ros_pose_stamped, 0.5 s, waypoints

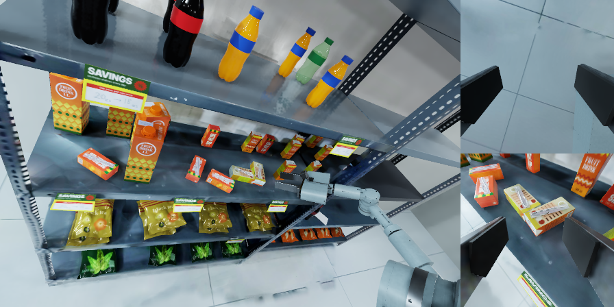R 521 -738 88, 74 35 -58, 42 -91 -1, 65. L 318 418 -360, 24 3 -97, 0 -100 -3, 88. Base. Head -42 52. Camera 333 -26 614, 42 -66 -62, -52 -74 43
right_pose: {position: {x: 0.5206, y: -0.7385, z: 0.0879}, orientation: {x: -0.869, y: -0.189, z: -0.445, w: 0.103}}
right_gripper: {position: 0.0651}
left_pose: {position: {x: 0.3176, y: 0.4179, z: -0.3605}, orientation: {x: -0.992, y: 0.003, z: -0.122, w: 0.013}}
left_gripper: {position: 0.0880}
base: {forward: 0.0000, left: 0.0000, turn_left: 0.000}
head: {pan: -0.738, tilt: 0.907}

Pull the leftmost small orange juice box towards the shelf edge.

right_pose: {position: {x: 0.5964, y: -0.6847, z: 0.0692}, orientation: {x: -0.780, y: -0.428, z: -0.397, w: 0.226}}
left_pose: {position: {x: 0.3169, y: 0.4181, z: -0.3607}, orientation: {x: -0.993, y: 0.003, z: -0.121, w: 0.013}}
left_gripper: {position: 0.0868}
base: {forward: -0.0001, left: 0.0001, turn_left: 0.002}
